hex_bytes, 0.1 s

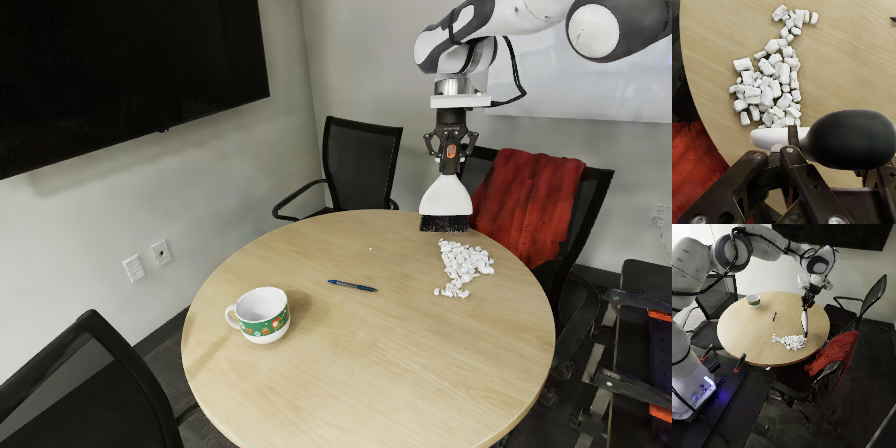R 265 378 927, -6 95 -31, -99 -1 16, 39. Camera 640, -5 49 87, 100 10 0

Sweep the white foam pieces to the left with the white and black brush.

78C8228707F37BB844FF0
